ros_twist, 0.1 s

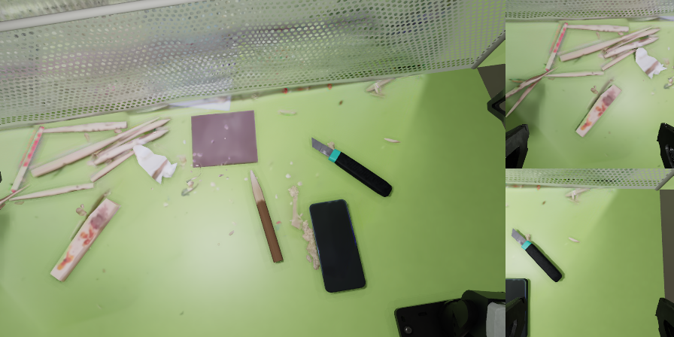R 276 -353 300, 44 1 -90, 1 -100 -1, 90. L 273 349 308, 45 -1 -89, -1 -100 1, 90. Camera 115 24 708, 29 -5 -95, -15 -99 0

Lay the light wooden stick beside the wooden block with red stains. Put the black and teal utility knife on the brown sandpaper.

right_twist: {linear: {x: -0.004, y: 0.031, z: -0.040}, angular: {x: 0.00, y: -0.01, z: 0.17}}
right_gripper: {position: 0.090}
left_twist: {linear: {x: -0.020, y: -0.085, z: -0.039}, angular: {x: 0.00, y: -0.02, z: 0.01}}
left_gripper: {position: 0.090}
